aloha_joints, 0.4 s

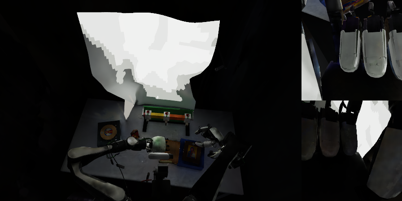R joints -99 -31 46 24 93 7, 338 -251 238, 12 99 0, -99 12 -6, 44, tips 43 106 70, 46 37 77, 26 76 7, 41 75 -8, 54 72 -21. L joints 21 -59 43 104 -20 -6, 305 -12 137, -39 -12 -91, 12 -99 8, 24, tips 47 -95 66, 45 -45 70, 25 -71 7, 30 -78 -18, 50 -69 -22. Camera -93 22 1288, 56 0 -83, -2 -100 -2
[0.365, -1.032, 0.756, 1.824, -0.343, -0.106, 0.26, 0.047, -0.095, 0.066, 0.045, -0.045, 0.070, 0.025, -0.071, 0.007, 0.030, -0.078, -0.018, 0.050, -0.069, -0.022, -1.733, -0.533, 0.797, 0.419, 1.626, 0.120, 0.46, 0.043, 0.106, 0.070, 0.046, 0.037, 0.077, 0.026, 0.076, 0.007, 0.041, 0.075, -0.008, 0.054, 0.072, -0.021]

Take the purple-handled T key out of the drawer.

[0.448, -1.049, 0.870, 1.838, -0.593, -0.017, 0.00, 0.047, -0.095, 0.066, 0.045, -0.045, 0.070, 0.025, -0.071, 0.007, 0.030, -0.078, -0.018, 0.050, -0.069, -0.022, -1.733, -0.533, 0.797, 0.419, 1.626, 0.120, 0.52, 0.043, 0.106, 0.070, 0.046, 0.037, 0.077, 0.026, 0.076, 0.007, 0.041, 0.075, -0.008, 0.054, 0.072, -0.021]
